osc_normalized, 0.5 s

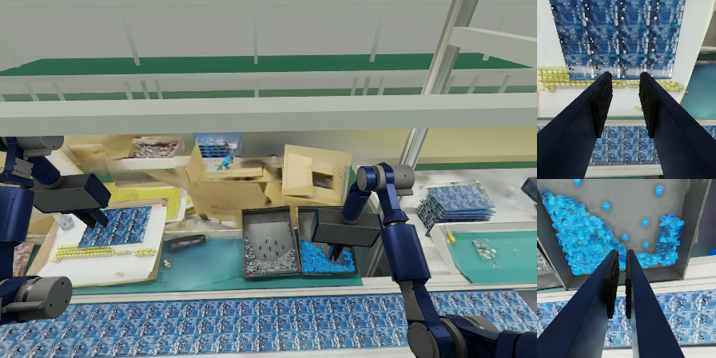R 572 -185 85, 16 4 -99, -9 -99 -5, 6. L 623 471 175, 24 -4 -97, 5 -100 6, 26. Base. Camera 115 0 687, 81 -1 -59, -1 -100 -1

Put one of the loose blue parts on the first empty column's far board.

[-0.571, 0.162, -0.283, -0.064, 0.236, 0.180, 0.96, 0.000, 0.000, 0.000, 0.000, 0.000, 0.000, 0.39, 0.000, 0.000, 0.000]
